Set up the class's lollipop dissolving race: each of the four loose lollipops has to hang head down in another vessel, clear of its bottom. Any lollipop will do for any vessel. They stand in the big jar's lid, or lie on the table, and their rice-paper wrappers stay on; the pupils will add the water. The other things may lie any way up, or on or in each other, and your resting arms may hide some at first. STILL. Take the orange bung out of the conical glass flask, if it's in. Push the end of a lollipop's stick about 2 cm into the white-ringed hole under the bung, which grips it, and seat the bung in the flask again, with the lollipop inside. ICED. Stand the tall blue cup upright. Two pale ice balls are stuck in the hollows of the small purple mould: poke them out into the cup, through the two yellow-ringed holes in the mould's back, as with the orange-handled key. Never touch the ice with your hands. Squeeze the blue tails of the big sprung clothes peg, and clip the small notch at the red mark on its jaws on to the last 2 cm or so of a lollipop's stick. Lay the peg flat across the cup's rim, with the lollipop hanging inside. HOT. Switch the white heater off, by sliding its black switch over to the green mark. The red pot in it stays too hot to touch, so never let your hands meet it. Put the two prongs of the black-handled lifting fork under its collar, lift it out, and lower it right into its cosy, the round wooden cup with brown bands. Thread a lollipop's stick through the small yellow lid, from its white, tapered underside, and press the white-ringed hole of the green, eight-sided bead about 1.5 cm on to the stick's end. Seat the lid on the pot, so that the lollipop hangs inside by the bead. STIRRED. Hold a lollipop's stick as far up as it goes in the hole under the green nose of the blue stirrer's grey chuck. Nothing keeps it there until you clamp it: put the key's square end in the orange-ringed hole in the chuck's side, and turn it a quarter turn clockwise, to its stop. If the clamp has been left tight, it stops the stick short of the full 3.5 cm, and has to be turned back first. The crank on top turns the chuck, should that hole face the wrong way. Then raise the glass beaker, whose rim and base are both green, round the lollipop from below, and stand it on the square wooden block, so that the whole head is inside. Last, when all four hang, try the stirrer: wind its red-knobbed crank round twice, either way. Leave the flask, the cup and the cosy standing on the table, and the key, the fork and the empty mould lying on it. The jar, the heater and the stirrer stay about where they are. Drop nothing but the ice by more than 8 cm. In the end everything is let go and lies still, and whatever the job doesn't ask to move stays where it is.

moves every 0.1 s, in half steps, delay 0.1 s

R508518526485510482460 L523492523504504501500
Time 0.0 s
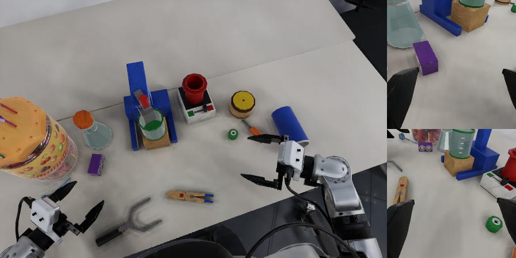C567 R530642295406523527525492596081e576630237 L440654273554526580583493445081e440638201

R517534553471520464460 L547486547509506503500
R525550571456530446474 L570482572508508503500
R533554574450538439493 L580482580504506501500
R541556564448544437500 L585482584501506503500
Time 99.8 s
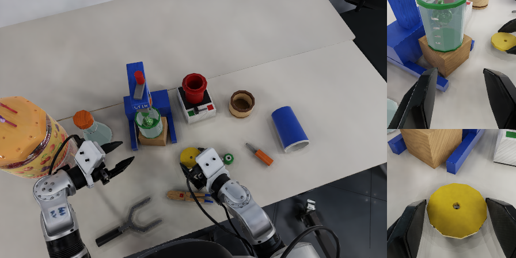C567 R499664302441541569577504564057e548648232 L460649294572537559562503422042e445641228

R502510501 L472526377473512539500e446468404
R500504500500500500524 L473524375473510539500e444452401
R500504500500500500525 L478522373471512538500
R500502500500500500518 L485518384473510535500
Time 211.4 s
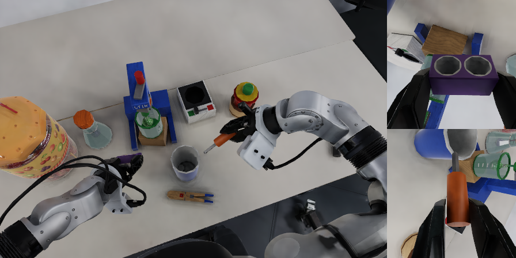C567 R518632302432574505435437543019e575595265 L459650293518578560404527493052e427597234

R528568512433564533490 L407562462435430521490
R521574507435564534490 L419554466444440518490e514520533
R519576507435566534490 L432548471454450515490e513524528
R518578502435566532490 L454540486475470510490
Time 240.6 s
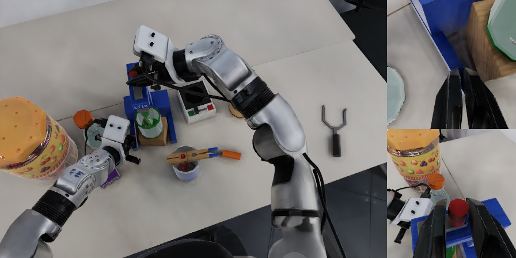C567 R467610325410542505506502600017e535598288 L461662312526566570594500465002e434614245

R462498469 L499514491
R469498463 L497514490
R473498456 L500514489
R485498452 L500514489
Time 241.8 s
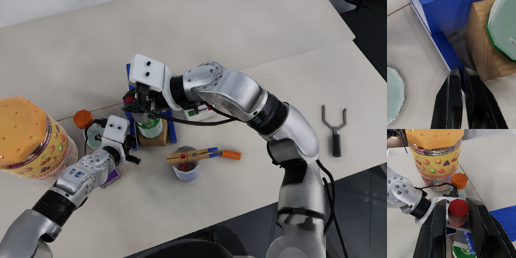C567 R469610311409542502503501600017e544602287 L461662312526566570594500465002e434614245

R543498516 L497514490
R539498523 L497514490
R538498531 L500514489
R531498537 L499514491
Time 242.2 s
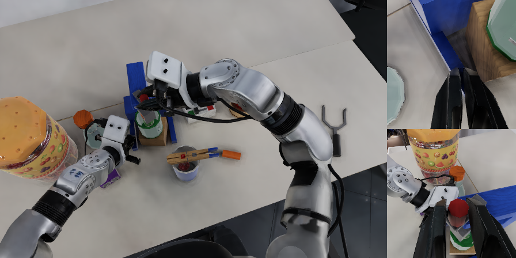C567 R474610313410543503504501600017e548602286 L461662312526566570594500465002e434614245

R526498541 L500514489
R516498544 L499514491
R506498547 L500514489
R494498547 L497514490
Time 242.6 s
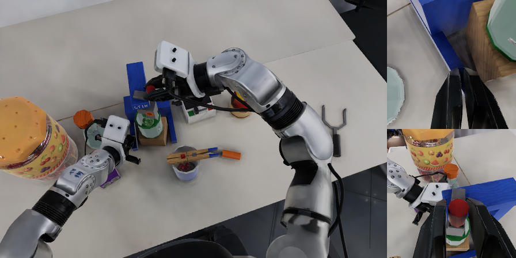C567 R477610318409542501502502600017e547601287 L461662312526566570594500465002e434614245

R482498543 L500514489
R472498530 L497514490
R467500522 L497514490
R464500510 L497514490
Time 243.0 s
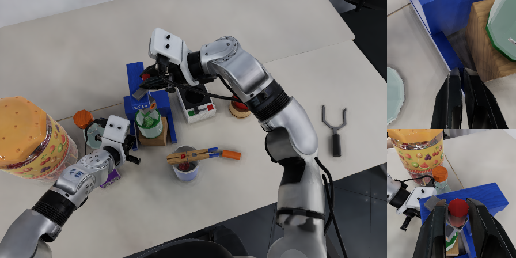C567 R473610325409542503505502600017e541600288 L461662312526566570594500465002e434614245

R461498503 L499514491
R461498496 L499514491
R462498493 L499514491
R475498493 L500514489
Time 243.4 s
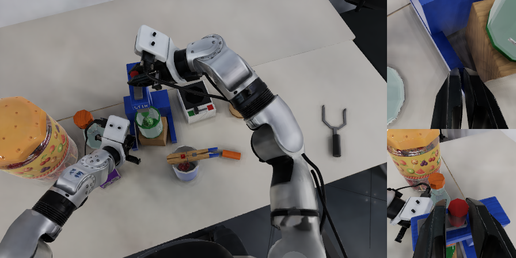C567 R467610326409542504506502600017e535599288 L461662312526566570594500465002e434614245

R487498495 L500514489
R495498496504498501520 L500514489
R495498496504498501520 L497514490
R495500496502498501515 L497514490
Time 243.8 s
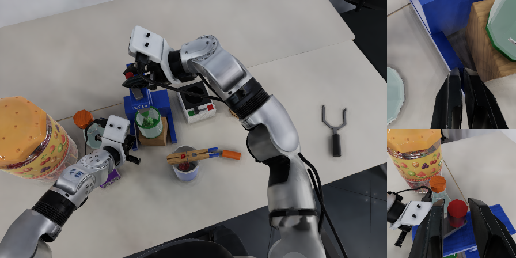C567 R465610325409542504505501600028e533598288 L461662312526566570594500465002e434614245

R498504499 L497514490
R498504499 L499514491
R499504497 L500514489
R501504498 L500514489
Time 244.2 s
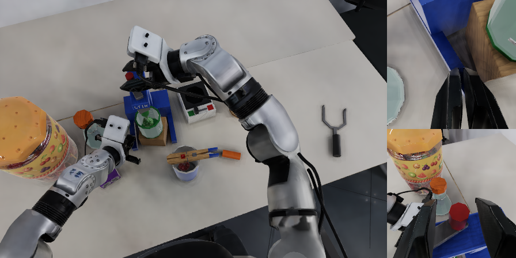C567 R465609325409541503504501600036e533598288 L461662312526566570594500465002e434614245

L501494492
R501504503 L499476496
R523488502 L495450483
R544472501 L492426480
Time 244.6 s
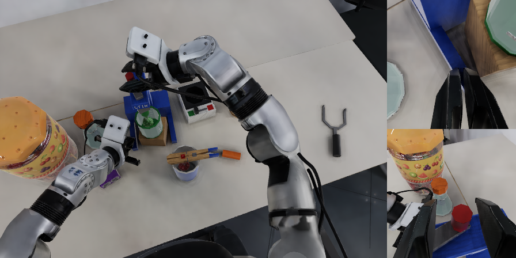C567 R465609325409541503504501600036e534598288 L461662310525570567594499465002e433612244

R553460496 L495410483507500498518
R546458491 L505412487508502496518
R524470492 L505440493507502498511
R508484495 L505462504508500496500
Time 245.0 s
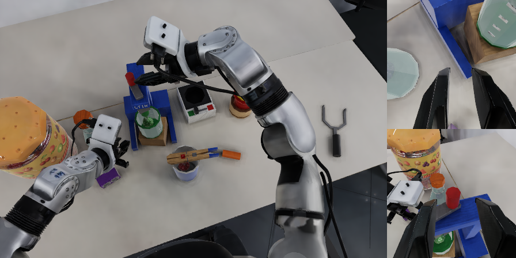C567 R473604325409542505505500600036e539596288 L459652305525571566594500465019e430606241

R499494496 L507476511508500496500
R501496498 L502476513508498496500
R499496497 L502478511507500498500
R501496498 L502478513507500498500
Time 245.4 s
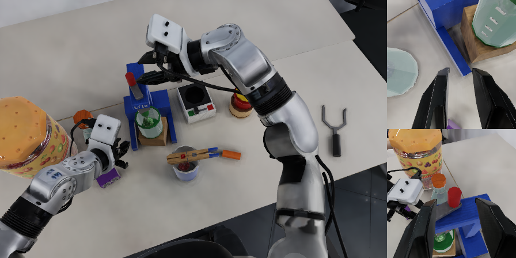C567 R474603325409542504505500600036e540595288 L459650305525571565593499465020e430605240

R501496498 L500480511507498498500
R501496498 L499486508
L502492505
hold
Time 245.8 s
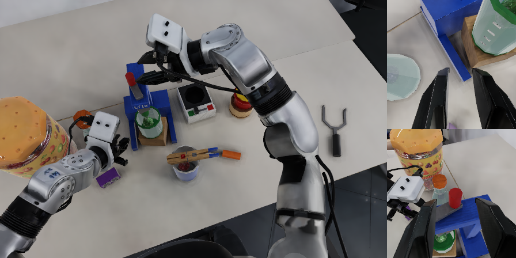C567 R474603324409542504504501600036e540595288 L459648306526569567594499465020e430605240

hold
hold
hold
hold
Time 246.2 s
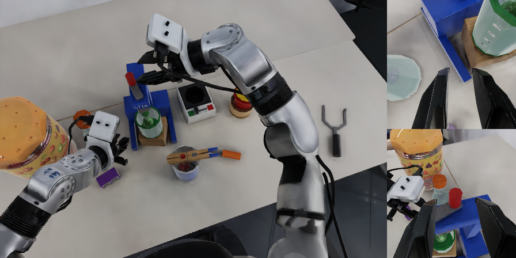C567 R474603324409542504505501600036e540595288 L459648306525569568594500465020e430605240

hold
hold
hold
hold
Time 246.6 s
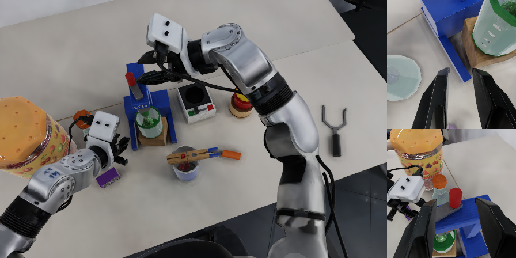C567 R474603324409542504505501600036e540595288 L459648306525569568594500465020e430605240

hold
hold
hold
hold
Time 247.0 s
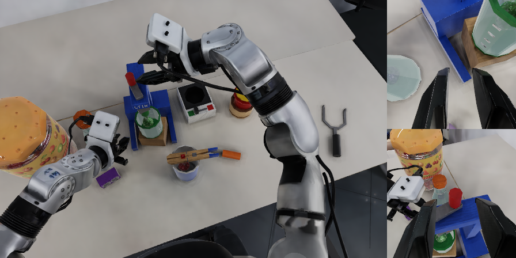C567 R474603324409542504505501600036e540595288 L459648306525569568594500465020e430605240

done
